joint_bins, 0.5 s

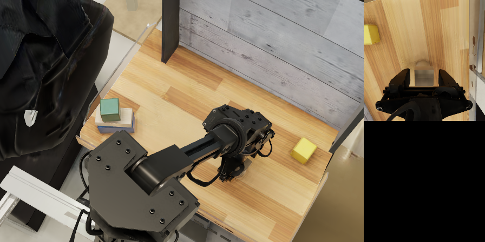R joints -17 12 36 0 43 -95, 259 -84 47, 0 0 -100, -97 23 -1, 47. Camera -12 -119 869, 33 17 -93, 46 -89 0

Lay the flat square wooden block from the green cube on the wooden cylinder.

128 115 123 128 146 128 254
